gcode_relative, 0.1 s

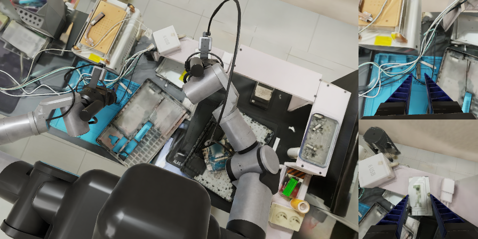R 533 16 149, 55 18 -82, 31 -95 0, 60. L 329 325 84, 56 4 -83, 5 -100 -1, 34. Camera 180 -25 1123, 12 5 -99, 35 -94 0

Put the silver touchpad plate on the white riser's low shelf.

T1 G91 G1 X3.0 Y3.9 Z-3.6 A0.2 B0.1 C0.0 S49.7
T2 G91 G1 X-0.8 Y-0.4 Z-5.5 A0.0 B0.0 C0.0 S34.1
